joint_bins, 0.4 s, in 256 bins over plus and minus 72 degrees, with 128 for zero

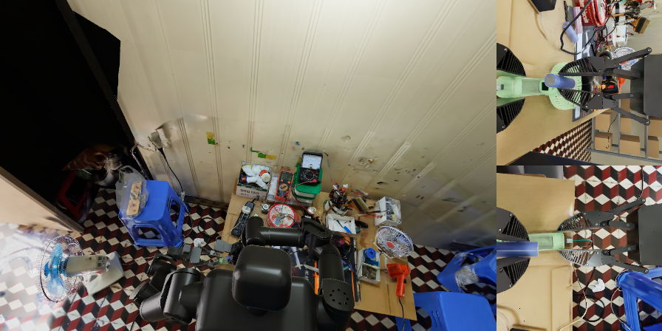R joints -62 -9 90 -104 -82 74 -25, 247 125 68, 4 31 -95, 100 -6 2, 18. L joints 3 35 -22 -57 26 -47 -82, 240 188 26, 0 -98 -21, -100 1 0, 24. Camera -89 41 1435, 54 3 -84, 10 -99 3

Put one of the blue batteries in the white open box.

128 106 119 113 89 122 88 0 128 128 128 128 128 128 128 0
